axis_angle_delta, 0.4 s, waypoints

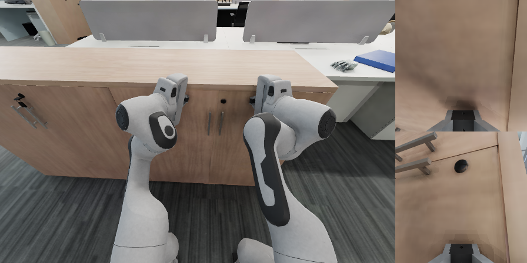R 459 -156 828, 87 35 -36, 35 8 93, 0. L 458 113 829, 81 -49 -31, 23 -23 95, 0. Camera -59 38 1168, 70 4 -71, 5 -100 0

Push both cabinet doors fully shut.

right position: -4.5 -2.6 0.2; rotation: 0.89 0.24 -0.39 0.8
left position: -4.8 2.5 0.1; rotation: -0.96 0.10 -0.27 0.4
